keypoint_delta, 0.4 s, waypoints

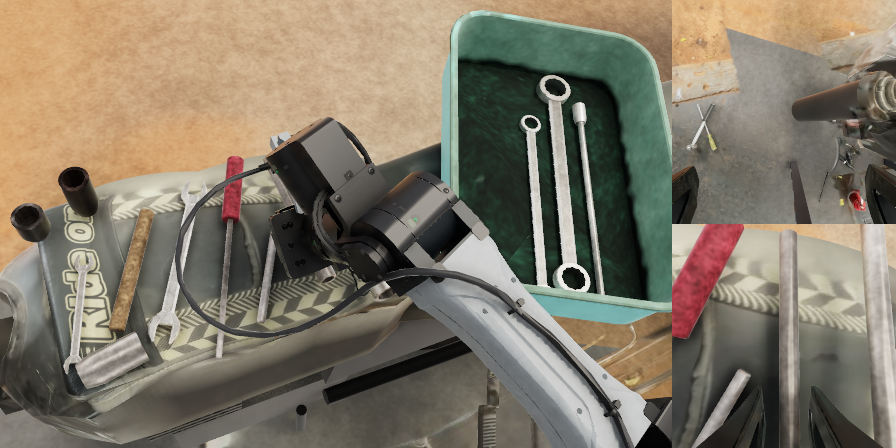R 46 612 315, -22 86 45, 89 -1 45, 29. L -410 583 119, -13 89 44, 97 1 25, 98. Camera 752, 12 88 46, 99 -13 0

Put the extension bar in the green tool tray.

R503503497527500514476500488
